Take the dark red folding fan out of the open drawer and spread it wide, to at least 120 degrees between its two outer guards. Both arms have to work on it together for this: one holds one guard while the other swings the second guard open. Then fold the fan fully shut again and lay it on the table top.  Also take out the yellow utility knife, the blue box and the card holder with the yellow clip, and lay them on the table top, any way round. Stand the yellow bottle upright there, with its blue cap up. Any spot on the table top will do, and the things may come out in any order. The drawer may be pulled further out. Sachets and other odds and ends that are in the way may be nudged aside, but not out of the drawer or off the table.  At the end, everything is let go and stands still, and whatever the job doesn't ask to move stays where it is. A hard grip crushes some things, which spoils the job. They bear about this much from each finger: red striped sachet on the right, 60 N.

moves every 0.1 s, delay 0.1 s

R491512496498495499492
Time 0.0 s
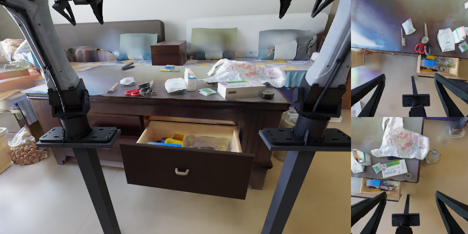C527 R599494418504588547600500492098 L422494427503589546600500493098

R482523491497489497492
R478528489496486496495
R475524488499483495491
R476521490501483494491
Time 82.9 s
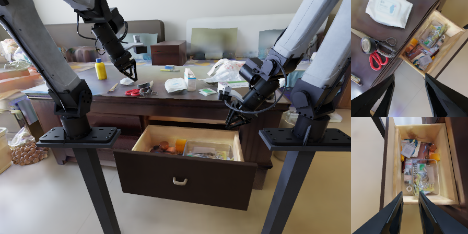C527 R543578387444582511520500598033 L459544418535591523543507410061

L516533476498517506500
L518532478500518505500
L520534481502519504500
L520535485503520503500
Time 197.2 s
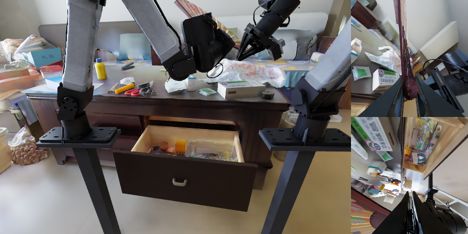C527 R552524406446582520500524403009 L537513408543489590556425464021

R498490495500501504500
R499491496500501503500
R499494497
R499496498
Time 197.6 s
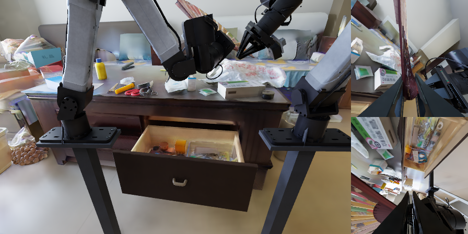C527 R551523405444580521498524403009 L537514408543490590557426464021

R499497500
R500497501
R500497501
R500497502
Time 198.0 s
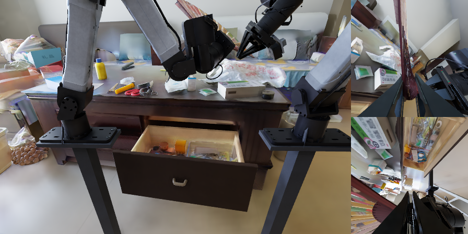C527 R551523405444580520497523403009 L537514408543490590557426464021

R500497502
R500498502
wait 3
R503496499
R505493497
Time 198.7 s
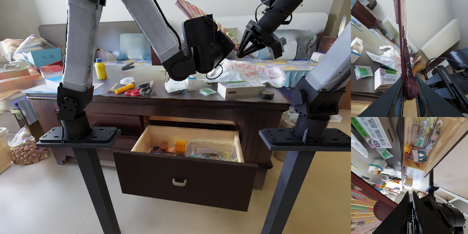C527 R551522405444580521497524403009 L537514408543490590557426464021

R508489496501498499500
R509488495502496498500
R506491497503493497500
R503495499504491497500
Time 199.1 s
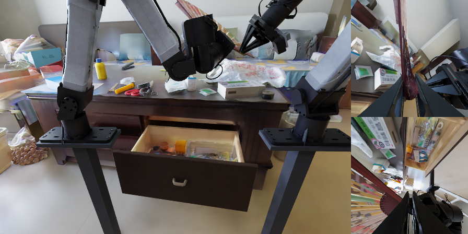C527 R554517405445580524498527404009 L537514408543490590557426464021

R501498503506487495500
R501499508508485493500
R500499512510483491500
R499500513511482490500
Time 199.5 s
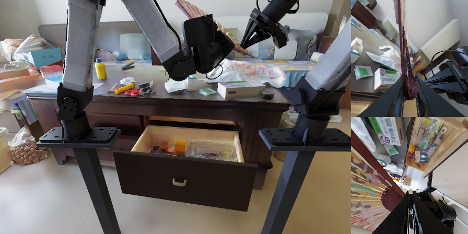C527 R554514407445580524509535407009 L537514408543489590556425464021

R499500513512481489500
R499500513512480487500
R498500512512479487500
R497501512513479486500
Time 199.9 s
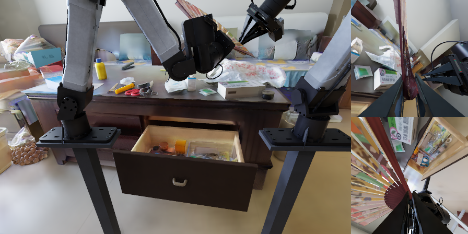C527 R553511411446581525527545415009 L537514408543489590556425464021

R497504510511482487500
R497506509509484488500
R499507507506489491500
R501508506503493493500
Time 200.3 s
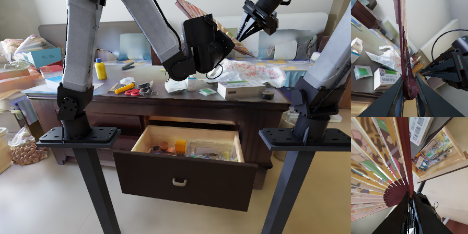C527 R551510413448582525542550425009 L537514408543489590556425464021

R501509504502496494500
R501508504501497495500
R501508504500497495500
R501508504500497496500
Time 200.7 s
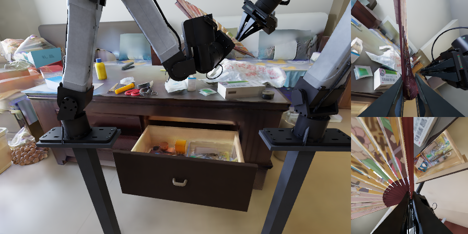C527 R552510413449582525545550426009 L537514408543489590556425464021

R501507504500498496500
R501504502
R500502501
hold
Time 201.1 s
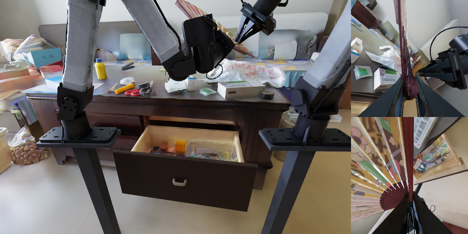C527 R552512413451584524548549427009 L537514408543489590556425464021

hold
hold
R498502503499499500500
R496504506497497499500
R495506507495496498500
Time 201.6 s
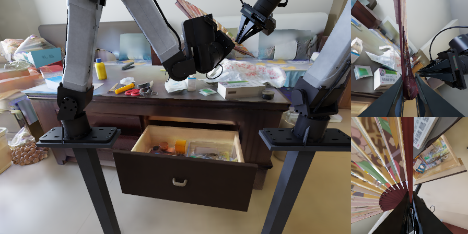C527 R551512414452585523549548427009 L537514408543489590556425464021

R495506506495496498500
R497504501496497498500
R498503498497498499500
R498503497
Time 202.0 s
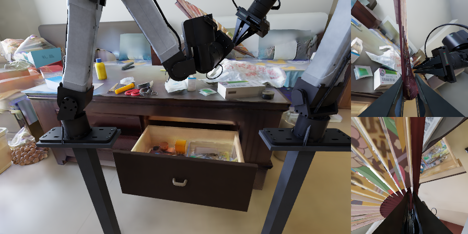C527 R550514417452586519552545428009 L537514408543489590556425464021

R497505498
R497506499
R497508498
R497508499
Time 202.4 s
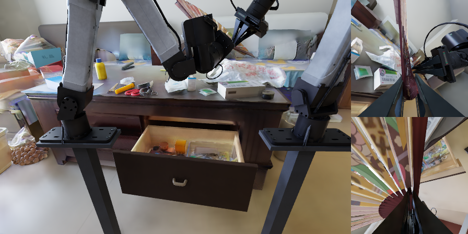C527 R549514417452586518553545428009 L537514408543489590556425464021

R498508500
R499507500
R500507500498502500500
R500507500498502500500
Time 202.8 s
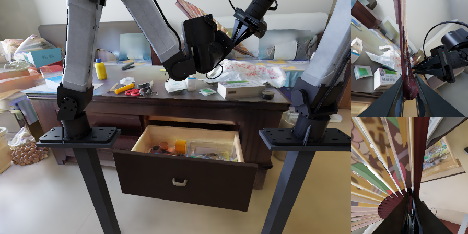C527 R548515417453586518554544428009 L537514408543489590556425464021

R500507500498502500500
R499507500498502500500
R499506499
R500504499
R500503500 L502499499
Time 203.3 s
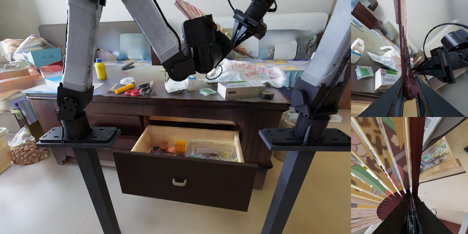C527 R548516417453586518553544427009 L536514408541490590557425465021

L503499499
L503499499
L503499499
L503498499
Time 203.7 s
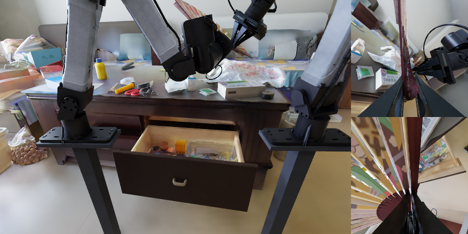C527 R548516417453586517553544427009 L536514408541490591557425466021

R501502498498502501500 L503498499
R502503497496504502500 L503498499
R503505494493508504500 L502498499
R505507492490512505500 L502497500
R505507490489515507500 L502496500
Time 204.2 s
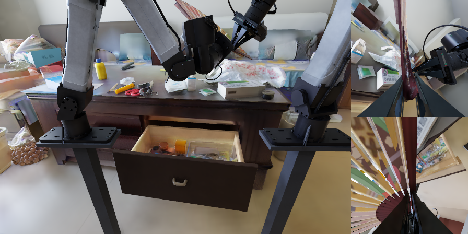C527 R549518417453587516549541423009 L536516409541491591559427466021

R505505487487516508500 L502493499501501497490
R505504484486517509500 L501490498501501496490
R505504482485517509500 L500489499501501495490
R504506479483517509500 L499489500501500495490
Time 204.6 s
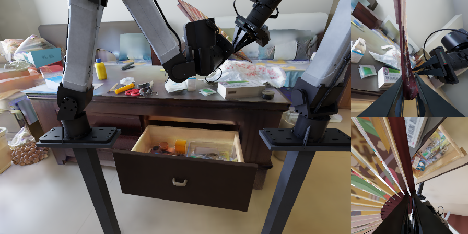C527 R549519416449584518534539414009 L537517408543492590560428465021

R504508477482516508500 L498489501501499495490
R503508477483512506500 L498490501501499495490
R503509475483511506500 L497490501500499494490
R503509474482511506500 L498490500500499494490
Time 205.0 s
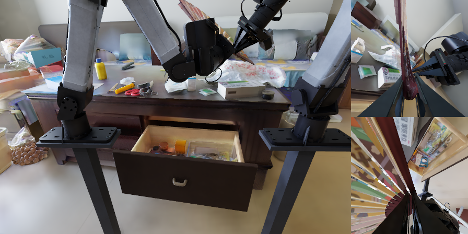C527 R550520416446582520520535409009 L537517408543492590561429464021

R503510473482511506500 L498490500500499494490
R503509472482511505500 L498491501500499494490
R502510472482510505500 L498492501500499495490
R502509474483507504500 L498493501500499496490
